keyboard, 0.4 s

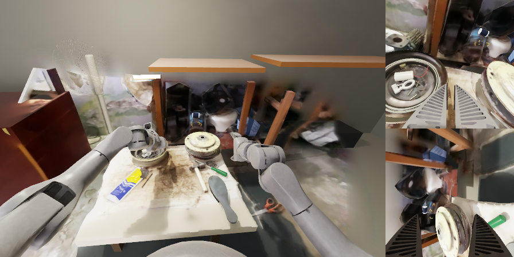R 213 478 656, -6 51 86, 4 86 -50, 119. L -160 546 741, 14 66 74, 95 -29 8, 15. Base. Camera 665, 1 50 87, 100 -1 0

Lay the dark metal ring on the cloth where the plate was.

L> a20 f9 w13 k2 e2 j7
